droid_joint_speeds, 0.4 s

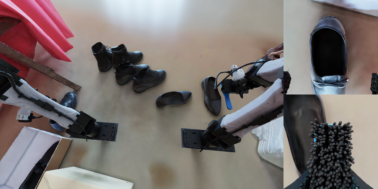R joints -35 105 44 -13 -10 -32, 282 -416 118, 32 -3 -95, -4 -100 1, 37. L joints 68 107 60 -47 -11 -115, 80 532 151, -19 0 -98, -4 100 1, 93. Camera -78 -1 719, 44 8 -89, 9 -100 -4

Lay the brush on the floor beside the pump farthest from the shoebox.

[-0.14, 0.45, 0.33, 0.11, -0.07, -0.14, 1.00, 0.00, 0.00, 0.00, -0.02, 0.00, 0.00, 0.00]
